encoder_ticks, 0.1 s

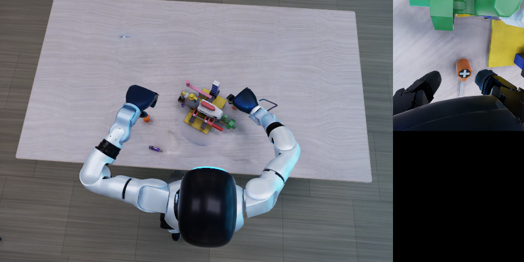R joints -72 -47 96 39 -21 -11 -36, 366 -141 51, 15 1 -99, 52 85 9, 45, tips -19 63 129, -19 117 127, -51 51 54. L joints -27 80 -15 -19 15 12 -25, 296 208 189, -3 2 -100, 86 -51 -3, 26, tips 2 65 127, 3 98 131, 43 43 56. Camera 31 27 996, 23 1 -97, 3 -100 0
1229,1509,3138,2491,1815,1917,1634,45,-19,63,129,-19,117,127,-51,51,54,1736,2962,1873,1837,2220,2184,1763,26,2,65,127,3,98,131,43,43,56

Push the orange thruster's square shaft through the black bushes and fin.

1236,1543,3135,2557,1822,1892,1619,42,-19,63,129,-19,117,127,-51,51,53,1743,2966,1882,1842,2215,2185,1768,32,2,66,126,3,98,131,43,43,56
